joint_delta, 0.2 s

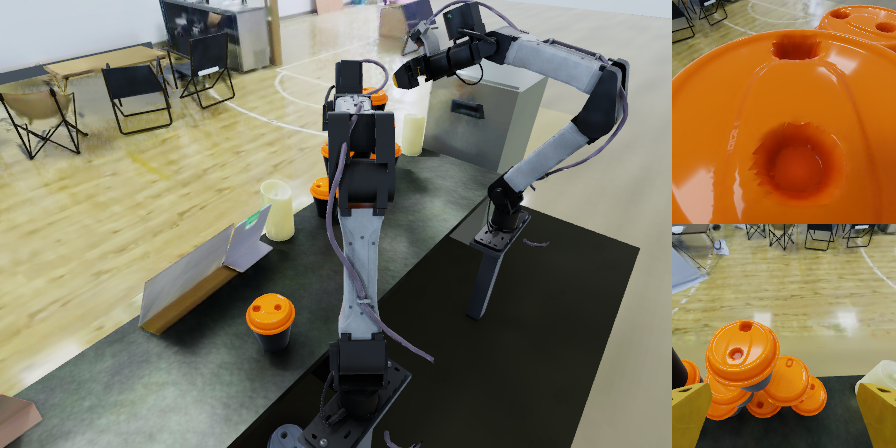R joints -2 59 67 -36 1 0, 333 -322 337, 89 -4 -46, -4 -100 0, 93. L joints -49 116 104 -15 3 1, 388 -151 256, 54 -70 -47, -79 -61 0, 70. Camera -196 606 663, 51 -61 -61, -77 -64 0

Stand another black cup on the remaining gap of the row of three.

R501497504502500499501 L500504507504494499498
